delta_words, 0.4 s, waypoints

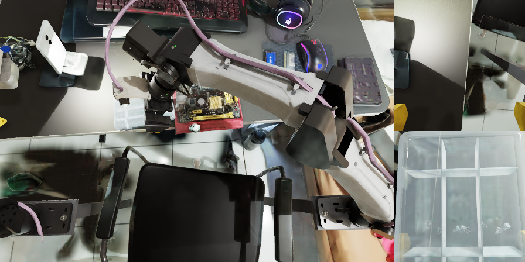R -124 513 212, -48 87 -15, -18 7 98, 92. L -366 359 173, 18 98 2, 17 -1 -99, 94. Camera 559, 1 96 28, 100 -1 0

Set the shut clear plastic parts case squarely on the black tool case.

R left 9 up 26 away 6 tipaway 3 tipleft 3 close 5 L down 1 tipaway 0 open 1
